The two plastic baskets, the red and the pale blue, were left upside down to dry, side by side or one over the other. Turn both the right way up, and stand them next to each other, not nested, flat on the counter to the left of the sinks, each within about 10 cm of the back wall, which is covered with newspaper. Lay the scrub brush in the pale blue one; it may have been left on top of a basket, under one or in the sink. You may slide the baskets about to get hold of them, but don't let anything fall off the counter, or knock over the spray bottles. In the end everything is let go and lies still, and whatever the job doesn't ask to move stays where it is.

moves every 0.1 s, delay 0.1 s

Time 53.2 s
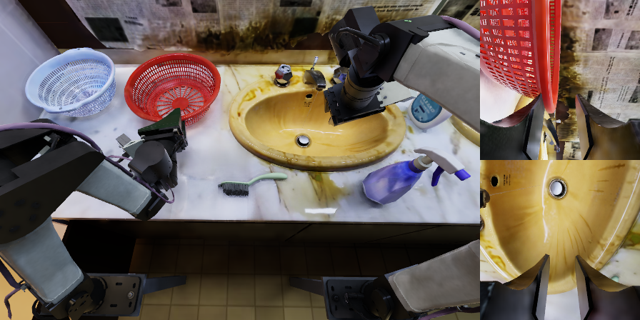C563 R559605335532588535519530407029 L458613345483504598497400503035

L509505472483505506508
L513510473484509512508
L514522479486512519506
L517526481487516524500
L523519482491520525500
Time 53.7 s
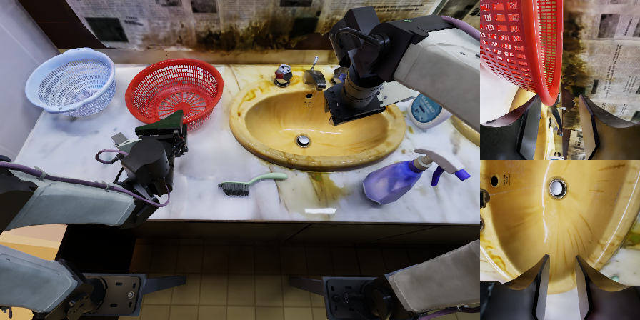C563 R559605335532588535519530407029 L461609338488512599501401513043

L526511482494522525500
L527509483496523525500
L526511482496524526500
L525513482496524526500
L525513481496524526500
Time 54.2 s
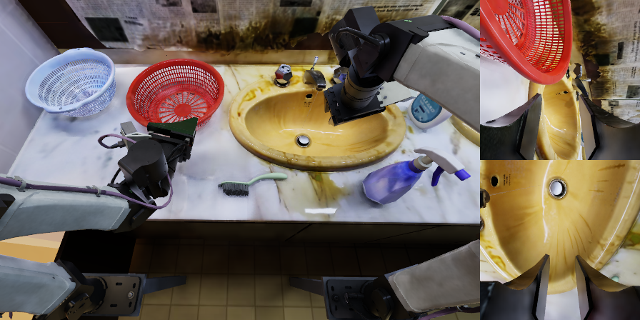C563 R559605335532588535519530407029 L471611334509516598531406513043

L525513481497524526500
L525512481498524526500
L526511483498525525500
L526508484499525524500
L527505485500525523500
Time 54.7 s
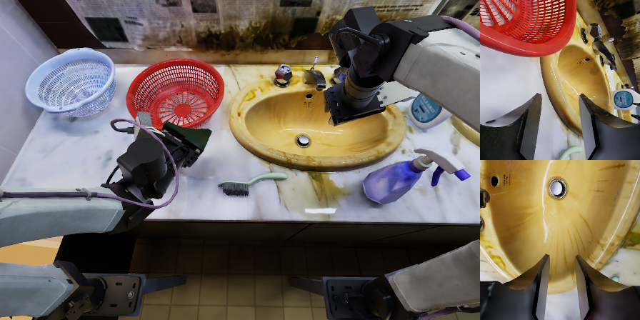C563 R559605335532588535519530407029 L478614329529524593557418503043

L526505484501525523500
L526506483501525523500
L525506482501525523500
L524505482501525523500
L522505482502526523500
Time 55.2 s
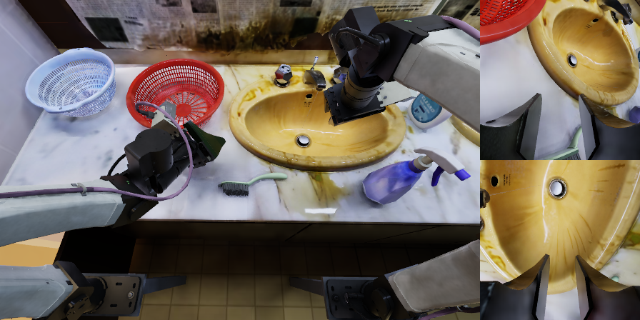C563 R559605335532588535519530407029 L487616325546532583573434485043

L521505482502526522500
L520506481501526522500
L520506479501526522500
L519507479501526522500
L517509478501526522500
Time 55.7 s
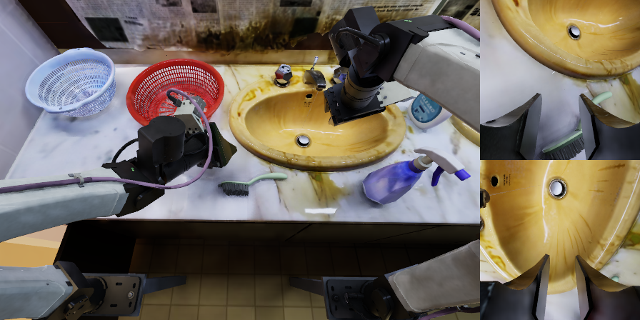C563 R559605335532588535519530407029 L495616321559541570579452462043

L516512478500526523500
L515514478500526523500
L514517477499526523500
L512522476498526524500
L510524476498526524500
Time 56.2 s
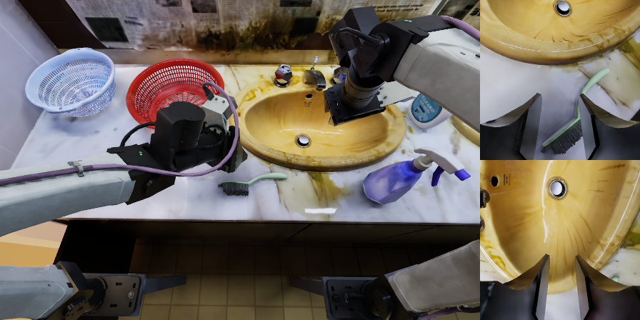C563 R559605335532588535519530407029 L502615316566552555573472438043

L510523476498526524500
L509522476498526524500
L504519479498520519500
L502518480498519517500
L500518481497517516500
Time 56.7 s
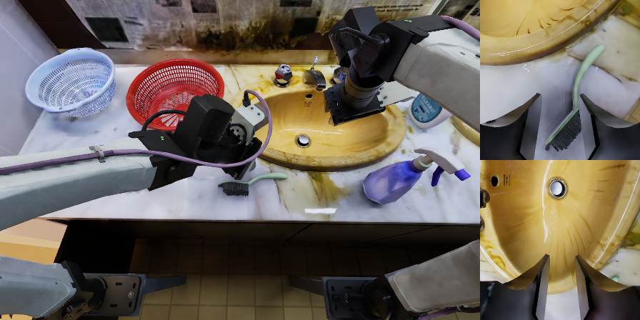C563 R559605335532588535519530407029 L508619311565565540560489421043

L503516482497517516500
L502514484497514513500
L500514483497513512500
L499515484497513512500
L501515484497514513500
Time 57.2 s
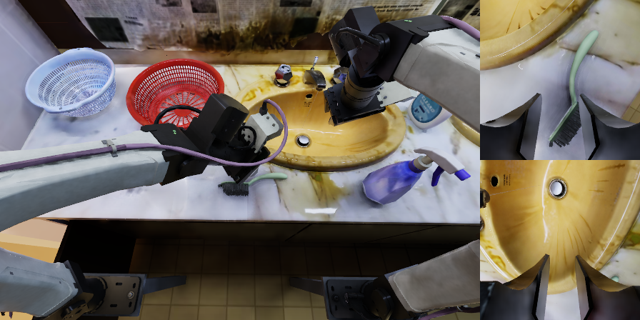C563 R559605335532588535519530407029 L510621309562572532549497413043

L503514484497515513500
L500512485496512511500
L497512486496509509500
L494511488495506507500
L495511489495505505500
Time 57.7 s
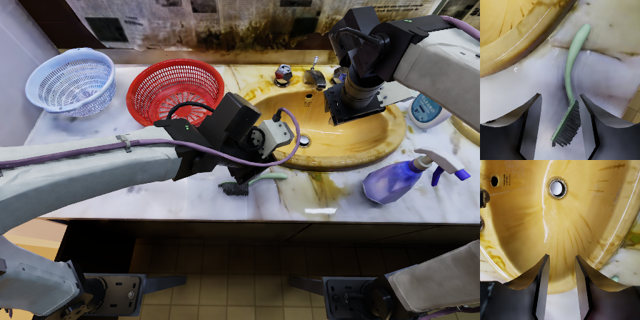C563 R559605335532588535519530407029 L511622307558577527540501408043

L497509489495504505500
L497509490496504504500
L497509490496503504500
L497509491496503504500
L497509491496503504500
L497509491496503504500
L497509491496503504500
L497509491496503504500
L498508491496503504500
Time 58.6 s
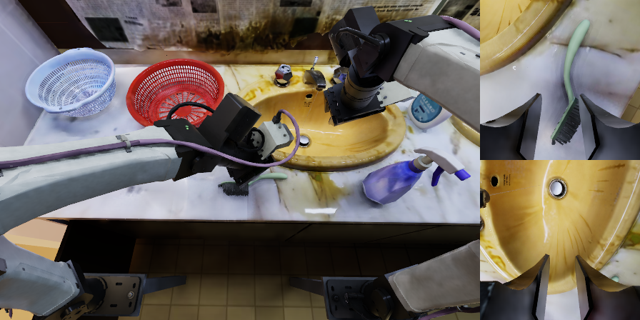C563 R559605335532588535519530407029 L511623306558578525539501408043

L499506493497503503500
L500502496498502501500
L500499498
hold
hold
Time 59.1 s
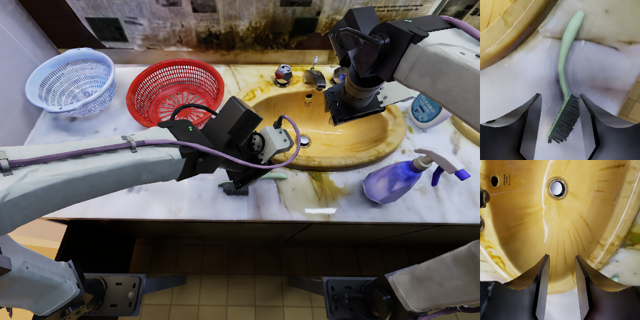C563 R559605335532588535519530407029 L510625305556580522537500407043

hold
L505511501500497500500
L509523503500494500500
L512528504500493500500
L513527508501492500500
L512520511503493499500
L512516514504493498500
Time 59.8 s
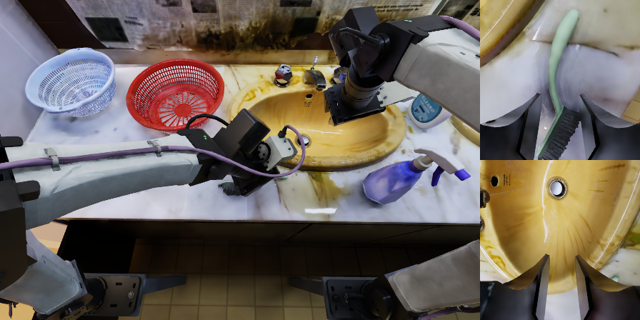C563 R559605335532588535519530407029 L513633303554582519538497407043

L510508514504494498460
L507502513504494497460
L506498511504495497474
L503499509503496498493
L503499508503496498493
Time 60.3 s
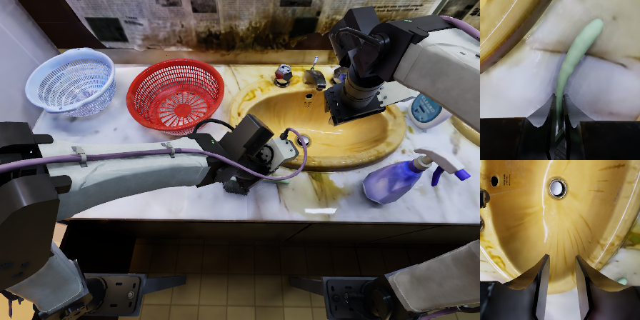C563 R559605335532588535519530407029 L515636304554582521539497408008

L503499508503496499493
L501482508503496499493
L500465507503496499494
L498450506503496499494
L495439504503496499494
L493448502503496498494
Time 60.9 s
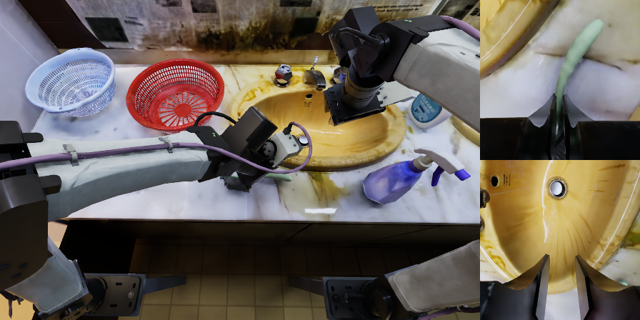C563 R559605335532588535519530407029 L516631305554582521539497408007

L493463502503496499494
L492481501502496500494
L492490501501496501494
L494489503502496500494
L496488504503496499494
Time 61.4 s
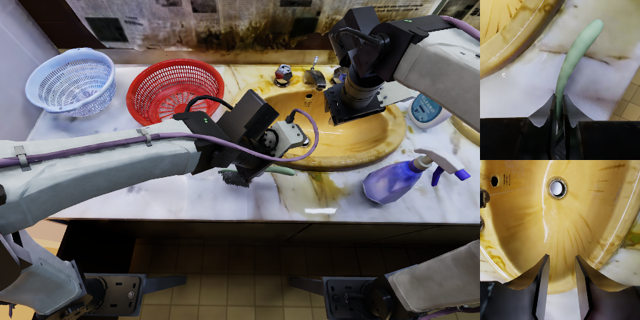C563 R559605335532588535519530407029 L516622305554581521539498408007

L496488505503496499494
L497488505503496499494
L497488505503496499494
L497488505503496499494
L497488505503496499494
L497487505503496499494
L497488505503496498494
L498487505503496498494
L498487505503496498494
L498487505503496498494
L498487505503496498494
L498487505503496498494
L498487505503496498494
L498487505503497498494
L498489505503497498494
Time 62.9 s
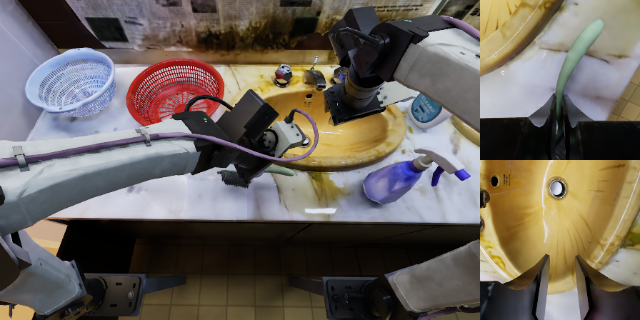C563 R559605335532588535519530407029 L515622305554582521540497409007

L498492504502498499494
L499496503
L499498503
L499498502
L487493510502498500494
L475488518503498501494
L466483523503498501494
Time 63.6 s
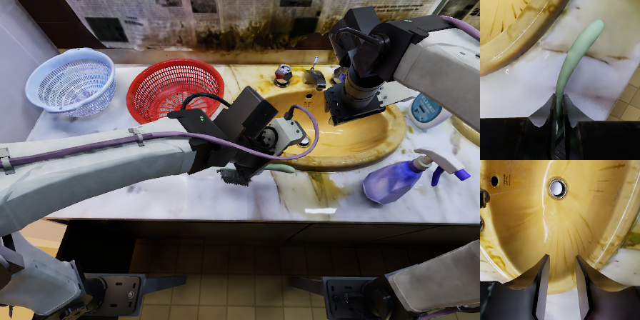C563 R559605335532588535519530407029 L514619306554581524542498409007

L468486521503499502494
L467489519503500502494
L467491516502502503494
L464489518502502502494
L469490515501503501494
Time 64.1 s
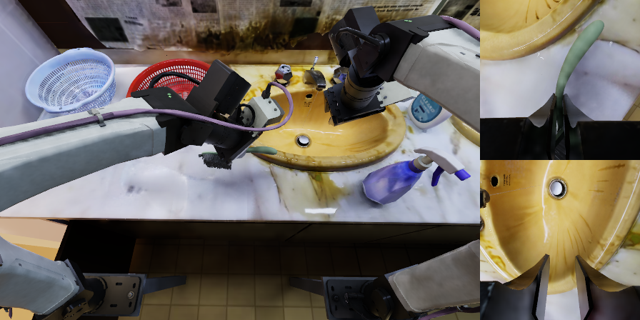C563 R559605335532588535519530407029 L502614315551580531547503412007

L471489514502503501494
L471488513502504501494
L467486517502504500494
L473486515502504499494
L474485515503504499494
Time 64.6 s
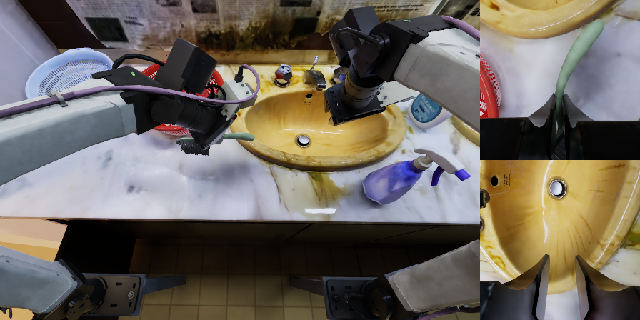C563 R559605335532588535519530407029 L489610323548581534550507414007

L474485515503504499494
L469484517503504499494
L474486515503504499494
L474487515503504499494
L473487514503505499494
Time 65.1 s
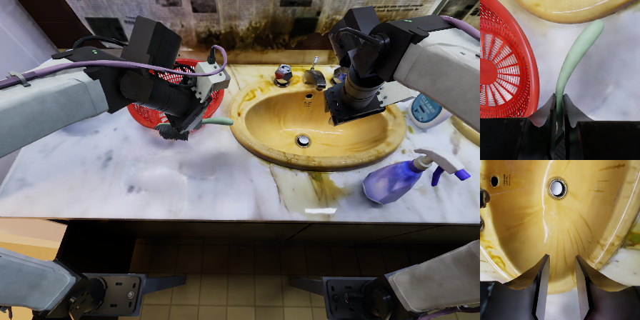C563 R559605335532588535519530407029 L477607331546580538552510415007

L468487518503504498494
L473489515503503498494
L474491514503504498494
L474492514503505499494
L469491518503504498494
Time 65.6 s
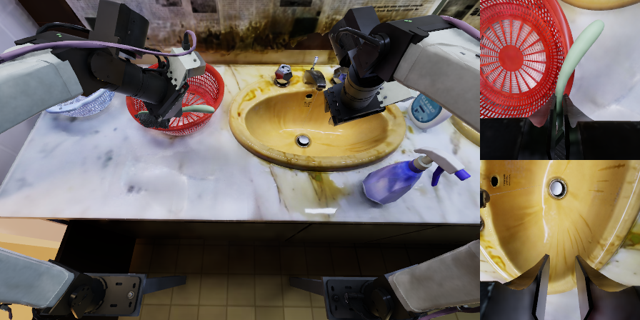C563 R559605335532588535519530407029 L464603338545579541553513416007

L474493516503503498494
L475499516502504499494
L474503515501505499494
L469504519501504499494
L474507517500504499494
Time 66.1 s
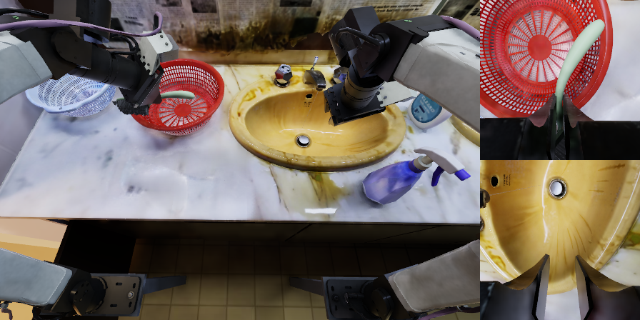C563 R559605335532588535519530407029 L451598345544576547555519419007

L475511516499504499494
L475512516499505498494
L468511520500504498494
L473511517500503498494
L474511516501504498494
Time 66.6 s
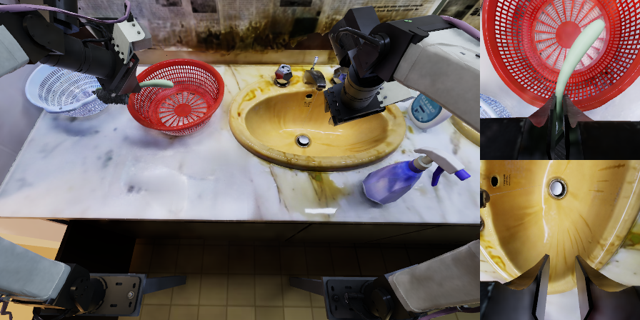C563 R559605335532588535519530407029 L439597352543575551556522420007

L475511516501504497494
L469510520501504497494
L473511517500503497494
L473513516500504497494
L474514516501504497494
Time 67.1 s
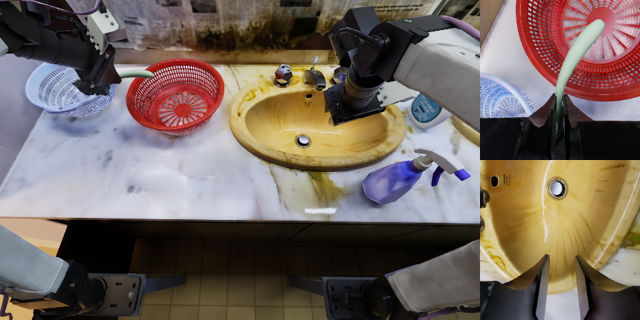C563 R559605335532588535519530407029 L425596360541573556559526423007

L468513519502504497494
L474514515501504497494
L473514516501504497494
L473514516501504497494
L468515520502504496494
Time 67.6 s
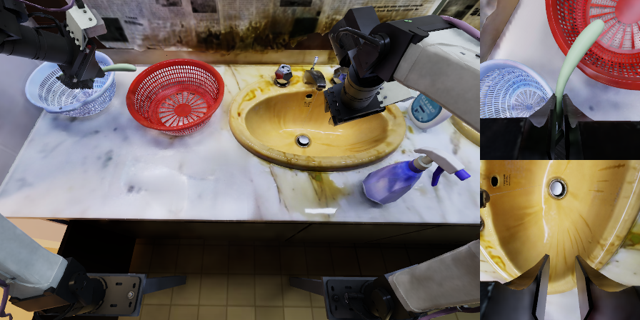C563 R559605335532588535519530407029 L411596366540570559560530425007

L473516514501503496494
L473519514501503496494
L473519514501504497494
L468518519503504497494
L473519514502503497494
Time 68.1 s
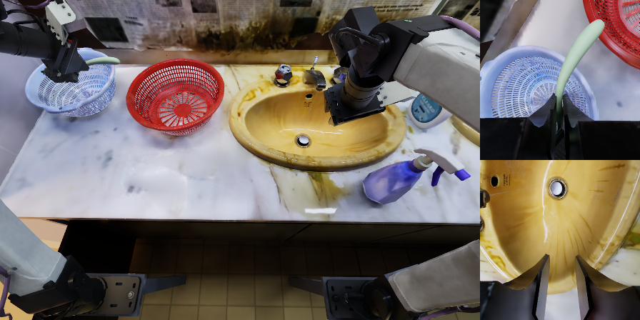C563 R559605335532588535519530407029 L398596373538567564561534428007

L472523512501503497494
L472523514502503497494
L467523519503503497494
L473524513502503497494
L479535509499503496494
